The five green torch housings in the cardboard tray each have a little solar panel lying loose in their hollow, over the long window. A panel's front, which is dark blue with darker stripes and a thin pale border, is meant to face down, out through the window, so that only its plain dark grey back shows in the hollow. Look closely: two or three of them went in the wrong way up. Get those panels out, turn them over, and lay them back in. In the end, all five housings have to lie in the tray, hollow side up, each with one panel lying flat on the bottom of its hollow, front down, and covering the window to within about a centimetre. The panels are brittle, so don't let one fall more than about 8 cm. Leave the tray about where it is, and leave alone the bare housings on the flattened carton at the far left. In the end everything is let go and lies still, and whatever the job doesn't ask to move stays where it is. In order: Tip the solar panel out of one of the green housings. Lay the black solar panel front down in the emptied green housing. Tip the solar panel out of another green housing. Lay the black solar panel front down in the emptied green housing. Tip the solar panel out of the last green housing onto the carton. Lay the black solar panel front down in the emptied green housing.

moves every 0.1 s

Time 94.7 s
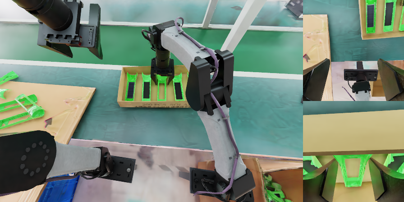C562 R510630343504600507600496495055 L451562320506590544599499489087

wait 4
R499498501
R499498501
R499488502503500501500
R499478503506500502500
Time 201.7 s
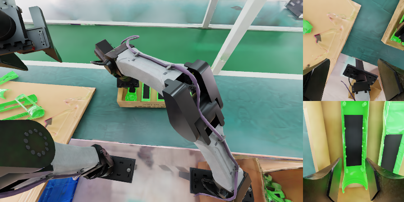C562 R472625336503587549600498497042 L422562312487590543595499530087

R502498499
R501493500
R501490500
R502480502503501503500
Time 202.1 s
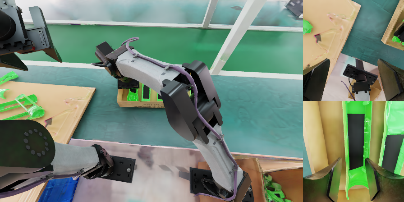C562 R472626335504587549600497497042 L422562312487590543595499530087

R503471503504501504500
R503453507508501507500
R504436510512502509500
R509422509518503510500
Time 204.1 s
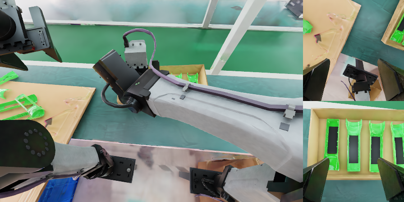C562 R488596324504551586600495499087 L422562312487590543595499530087

R503476501508502504500
R503477502508502504500
R503477502508502504500
R503477502508502504500
R503478501507502504500
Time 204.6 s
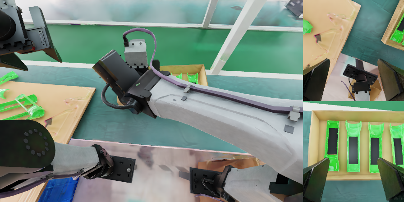C562 R488594324504549587600495498087 L422562312487590543595499530087

R503480501506502504500
R502487501504501502500
R501496501
R500502500
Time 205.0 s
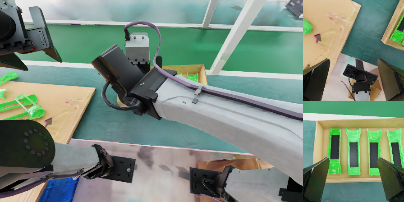C562 R488589324504544590600499497087 L422562312487590543595499530087

R500504500
R499504500
R499504500
R499503500
R499503500
R499503500
R499503500
R499503500
R499503500
R499503500
R499503500
R499503500
R499503500
R499503500
R499503500
R500502500
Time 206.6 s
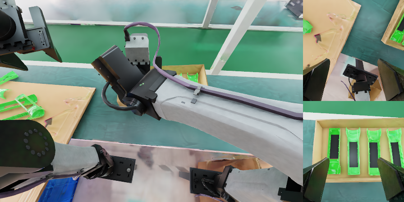C562 R488589324504544590600498497087 L422562312487590543595499530087

hold
hold
hold
hold
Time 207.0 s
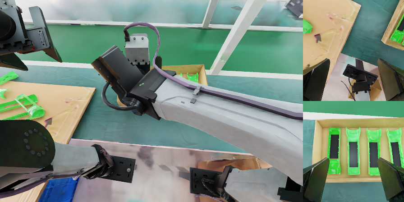C562 R488589324504544589600498497087 L422562312487590543595499530087

hold
hold
hold
hold
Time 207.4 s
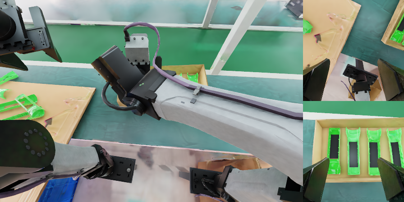C562 R488589324504544589600498497087 L422562312487590543595499530087

hold
hold
hold
hold
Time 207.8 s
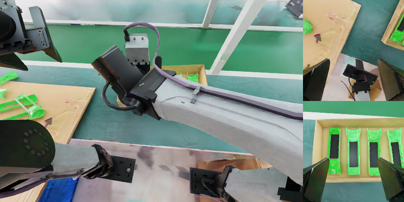C562 R488589324504545589600498497087 L422562312487590543595499530087

done
